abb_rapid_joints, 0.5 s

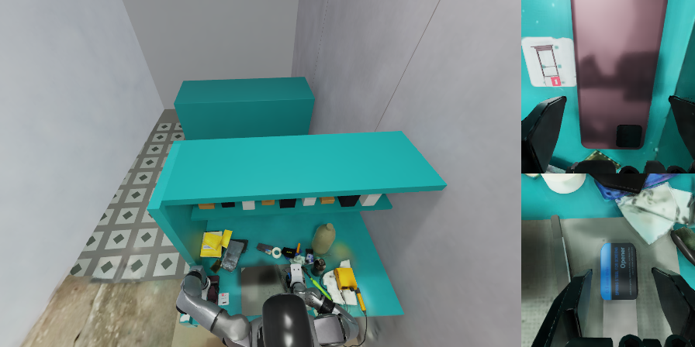R joints -14 -34 41 -23 75 31 -64, 242 -106 44, 63 0 -78, 0 -100 0, 48. L joints -89 77 -126 19 62 -51 4, 192 298 48, -10 -1 -99, -1 100 -1, 81. Camera -60 63 1131, 67 -4 -74, -6 -100 -1
T_ROB_R: MoveAbsJ [-14.1,-34.5,40.6,-22.9,74.8,30.6,-64.4], vmax, fine, tool0;
T_ROB_R: g_MoveTo 47.5;
T_ROB_L: MoveAbsJ [-88.5,77.0,-126.3,19.2,62.0,-50.7,4.0], vmax, fine, tool0;
T_ROB_L: g_MoveTo 80.6;

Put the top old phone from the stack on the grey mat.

T_ROB_R: g_MoveTo 47.8;
T_ROB_L: MoveAbsJ [-87.8,77.1,-125.3,19.0,60.0,-50.1,3.6], vmax, fine, tool0;
T_ROB_L: g_MoveTo 81.4;
